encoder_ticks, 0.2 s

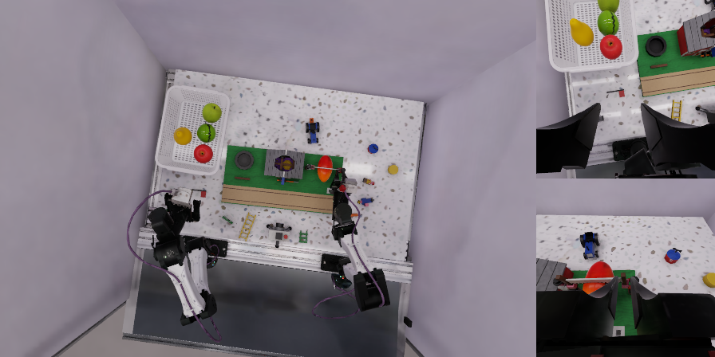R joints 21 80 25 43 19 4, 380 -214 124, 98 2 -20, 2 -100 0, 19. L joints 26 47 62 -61 24 23, 205 338 238, 75 -9 -66, -12 -99 0, 67. Camera 274 52 1429, 4 1 -100, 13 -99 -1
2287,2956,2334,2532,2265,2098,19,2344,2584,2750,1356,2325,2306,67

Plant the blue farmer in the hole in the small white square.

2304,2840,2322,2424,2282,2106,18,2344,2584,2750,1356,2325,2306,67
